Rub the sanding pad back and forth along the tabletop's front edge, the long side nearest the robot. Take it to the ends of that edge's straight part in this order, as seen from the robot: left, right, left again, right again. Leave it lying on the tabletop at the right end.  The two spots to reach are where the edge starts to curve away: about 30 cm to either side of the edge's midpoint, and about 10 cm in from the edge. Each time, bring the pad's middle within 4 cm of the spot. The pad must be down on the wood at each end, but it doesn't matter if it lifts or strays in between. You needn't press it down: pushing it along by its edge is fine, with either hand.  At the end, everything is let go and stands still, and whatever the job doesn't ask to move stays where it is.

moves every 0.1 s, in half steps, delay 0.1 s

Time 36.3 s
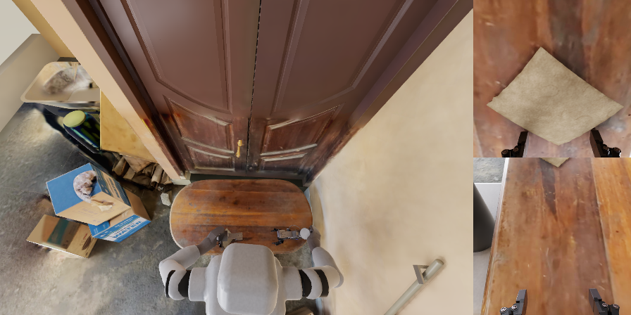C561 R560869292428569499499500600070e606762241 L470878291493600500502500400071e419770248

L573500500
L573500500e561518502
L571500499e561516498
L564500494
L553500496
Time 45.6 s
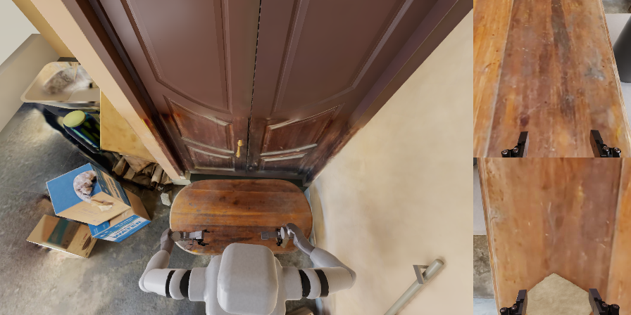C561 R566863291491600500500500600070e616753239 L447869291572569500501500400071e401761238

R484466499
R492480501
R496492501
hold
hold
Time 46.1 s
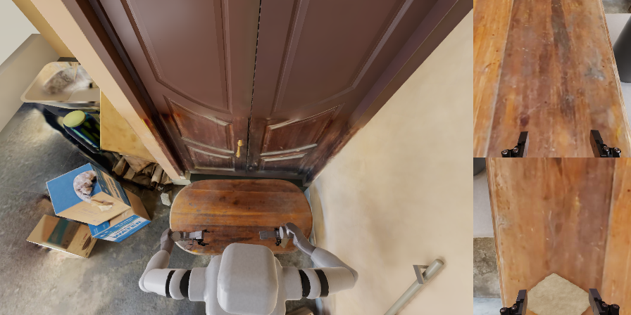C561 R564858291491600500499500600070e617752239 L447869291572569500501500400071e401761238

hold
hold
hold
hold
hold
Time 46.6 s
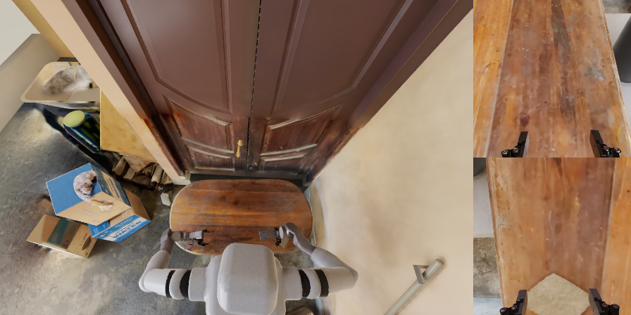C561 R563858291491600500499500600070e617752239 L447869291572569500501500400071e401761238

hold
hold
hold
hold
hold
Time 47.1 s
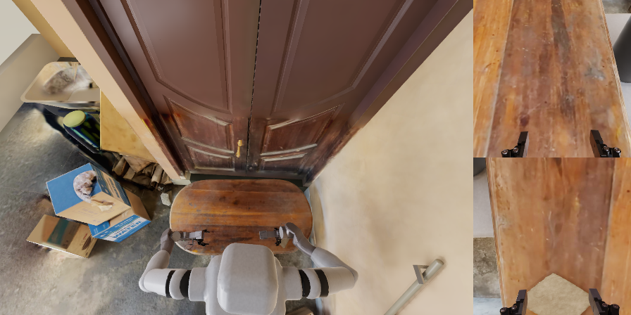C561 R563858291491600500499500600070e617752239 L447869291572569500501500400071e401761238

done
